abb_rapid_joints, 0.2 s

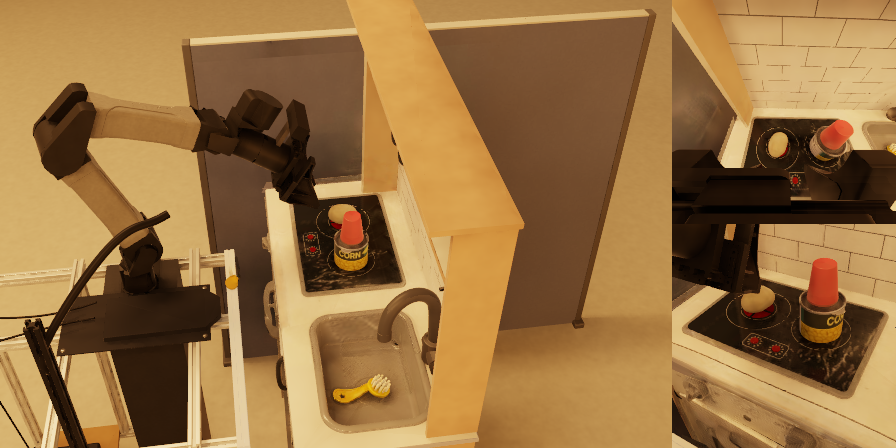R joints 18 69 45 -10 15 9, 342 69 160, 84 -1 -55, 0 -100 2, 64. Camera 229 -1079 1074, 11 75 -65, 99 -14 0
MoveAbsJ [17.8,69.1,44.8,-10.1,15.4,8.9], vmax, fine, tool0;
g_MoveTo 63.9;

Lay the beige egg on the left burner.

MoveAbsJ [17.6,68.0,46.4,-10.6,15.2,8.9], vmax, fine, tool0;
g_MoveTo 63.6;
